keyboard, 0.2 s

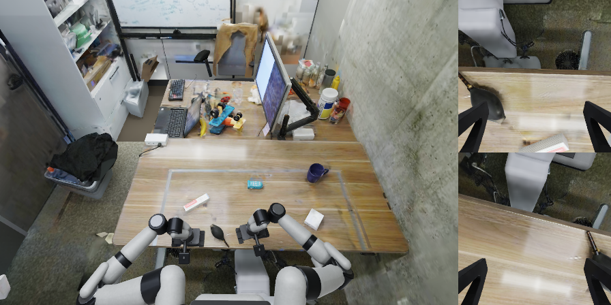R 107 1104 413, 0 100 -2, -97 0 -24, 89. L -163 1086 382, 5 100 1, -100 5 1, 89. Camera 1236, 0 77 64, 100 -1 0

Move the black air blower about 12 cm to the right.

R> a45 f5 w17 q8
